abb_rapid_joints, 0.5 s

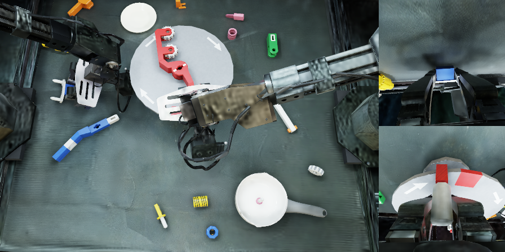R joints 9 18 2 -29 72 -79, 31 -23 126, 47 8 -88, -16 99 0, 12. L joints 16 19 33 10 76 9, 92 292 15, -2 63 -78, -100 -2 0, 29. Camera -263 -23 776, 33 1 -95, 2 -100 0
T_ROB_R: MoveAbsJ [9.1,18.1,1.6,-29.4,72.1,-78.8], vmax, fine, tool0;
T_ROB_R: g_MoveTo 12.1;
T_ROB_L: MoveAbsJ [16.0,18.7,33.3,9.8,76.0,8.6], vmax, fine, tool0;
T_ROB_L: g_MoveTo 29.4;

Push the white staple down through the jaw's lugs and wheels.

T_ROB_R: g_MoveTo 0.0;
T_ROB_L: MoveAbsJ [17.1,6.3,39.1,10.4,79.2,10.2], vmax, fine, tool0;
T_ROB_L: g_MoveTo 0.4;
